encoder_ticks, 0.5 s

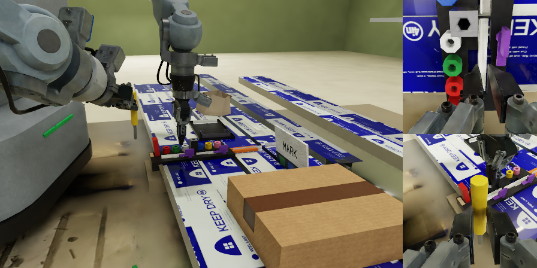R joints -73 17 -14 116 29 10 -22, 237 -85 277, 23 84 -49, 97 -26 0, 13. L joints 7 -54 69 -97 -147 4 -66, 327 91 131, -4 -2 -100, 27 -96 1, 9. Camera 379 -722 448, 1 94 -34, 100 -1 0
1216,2238,1885,3368,2379,2161,1793,13,2126,1432,2828,944,375,2092,1293,9

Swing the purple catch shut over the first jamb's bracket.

1216,2238,1885,3368,2379,2161,1793,0,2162,1357,2882,910,559,1909,1261,0
